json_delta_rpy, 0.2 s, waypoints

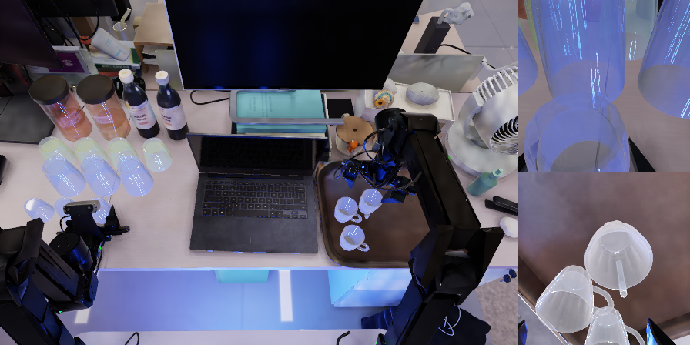R 374 -313 116, -2 3 -100, -47 -88 -1, 73. L 368 353 22, 94 7 -33, 8 -100 1, 50. Camera -4 -29 847, 51 -3 -86, -1 -100 2

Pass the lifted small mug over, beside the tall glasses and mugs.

{"right": {"position": {"x": 3.1, "y": -10.8, "z": -8.0}, "rotation": {"roll": -0.4, "pitch": 0.3, "yaw": 1.9}, "grip": 0.84}, "left": {"position": {"x": 1.3, "y": 1.3, "z": -0.7}, "rotation": {"roll": 0.3, "pitch": -1.0, "yaw": -0.1}, "grip": 0.77}}
